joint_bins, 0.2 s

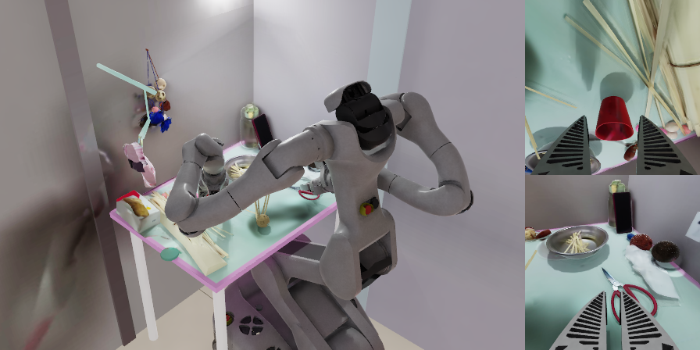R joints -136 5 -24 -155 -13 -37 -19, 319 -175 65, 78 -14 -61, -18 -98 0, 22. L joints 42 58 34 -125 78 -70 -43, 481 135 62, 42 -26 -87, 57 82 3, 86. Camera -841 1019 1248, 63 -53 -56, -65 -76 0

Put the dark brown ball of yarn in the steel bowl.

128 128 128 128 128 128 128 46 121 139 121 119 89 127 107 185
